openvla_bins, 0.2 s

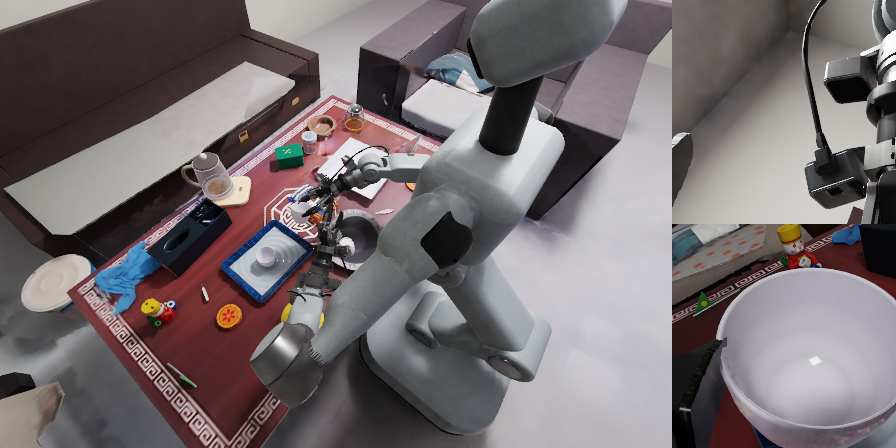R -123 -47 1006, -83 54 -10, -44 -53 72, 69. L 2 -51 908, 24 -96 15, 34 22 91, 88. Camera 1035, 0 -56 -83

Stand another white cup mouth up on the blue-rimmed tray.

114 141 142 146 134 128 145 128 128 128 128 128 129 226
